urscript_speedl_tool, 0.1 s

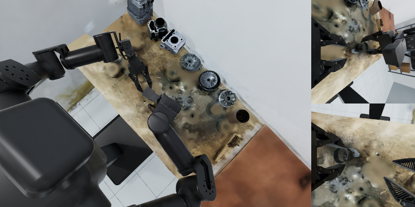R 56 819 106, 0 100 1, 59 0 81, 55. L -45 776 227, 35 66 -67, -91 5 -42, 39. Camera 912, 1 98 18, 100 -1 0

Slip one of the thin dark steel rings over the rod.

speedl(in_tool([0.018, -0.008, 0.083, 0.02, 0.02, 0.00]), a=5) # right
rq_move(173) # right
speedl(in_tool([0.000, 0.000, 0.000, 0.00, 0.00, 0.00]), a=5) # left
rq_move(157) # left
